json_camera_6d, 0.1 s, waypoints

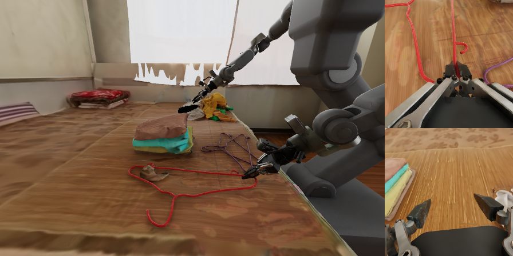R 4 -184 1146, -77 62 16, -6 -32 94, 87. L 178 169 556, -71 58 40, 26 -32 91, 6. Camera 364, 1 -95 -32
{"right": {"position": [0.004, -0.184, 1.146], "rotation": [-0.640, -0.712, -0.288, -0.064, -0.324, 0.944], "gripper": 0.087}, "left": {"position": [0.178, 0.169, 0.556], "rotation": [-0.659, -0.749, -0.071, 0.261, -0.316, 0.912], "gripper": 0.006}}

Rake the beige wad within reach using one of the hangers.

{"right": {"position": [0.004, -0.185, 1.145], "rotation": [-0.640, -0.713, -0.287, -0.062, -0.325, 0.944], "gripper": 0.088}, "left": {"position": [0.153, 0.166, 0.560], "rotation": [-0.664, -0.741, -0.099, 0.223, -0.323, 0.920], "gripper": 0.000}}
